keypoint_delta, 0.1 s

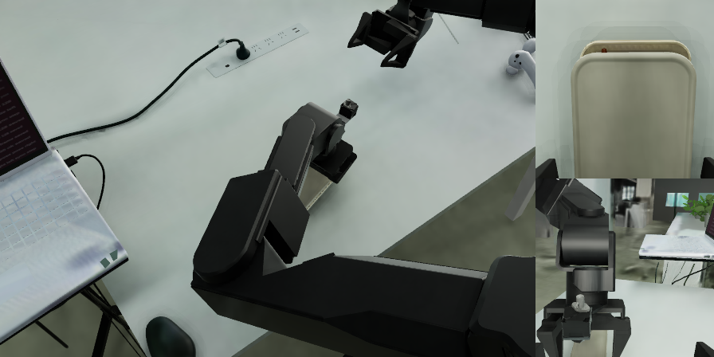R 195 626 722, -65 -13 -75, -75 -3 66, 73. L 113 777 561, 16 97 20, 78 0 -62, 71. Camera 814, 0 83 56, 100 -1 0

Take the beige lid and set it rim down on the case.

R500500500503500497496500503 L499491500503501498496501503
